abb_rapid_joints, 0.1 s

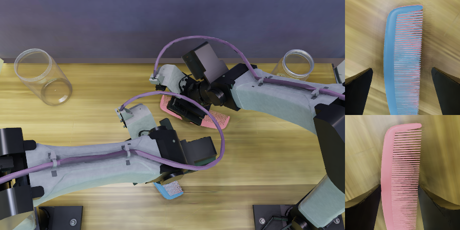R joints 37 105 60 -19 -16 -30, 285 -54 18, 16 47 -87, 94 -33 0, 53. L joints -72 106 68 -59 -31 -103, 150 42 38, 46 26 -85, 49 -87 0, 87. Camera 2 -1 717, 36 -1 -93, -1 -100 1
T_ROB_R: MoveAbsJ [37.2,105.0,59.9,-19.1,-16.1,-29.7], vmax, fine, tool0;
T_ROB_R: g_MoveTo 53.2;
T_ROB_L: MoveAbsJ [-71.8,106.0,67.6,-58.6,-31.1,-103.2], vmax, fine, tool0;
T_ROB_L: g_MoveTo 86.6;

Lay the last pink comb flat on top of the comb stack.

T_ROB_R: MoveAbsJ [37.1,100.8,64.0,-24.7,-16.3,-29.8], vmax, fine, tool0;
T_ROB_R: g_MoveTo 43.0;
T_ROB_L: MoveAbsJ [-71.5,101.9,70.7,-61.9,-30.4,-102.7], vmax, fine, tool0;
T_ROB_L: g_MoveTo 87.0;
